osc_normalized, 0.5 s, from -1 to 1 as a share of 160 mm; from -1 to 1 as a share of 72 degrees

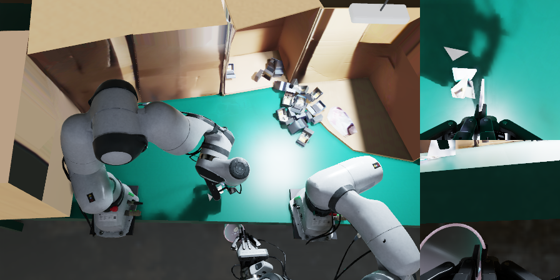R -99 -132 -110, 92 11 -37, 8 -99 -10, 7. L 85 -40 23, 18 10 -98, 87 45 20, 3. Camera -300 29 1284, 42 -1 -91, 2 -100 1

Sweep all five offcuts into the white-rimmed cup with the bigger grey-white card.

[0.000, 0.000, 0.000, 0.000, 0.000, 0.000, 1.00, -0.119, -0.064, 0.002, 0.000, 0.000, 0.000, 1.00]
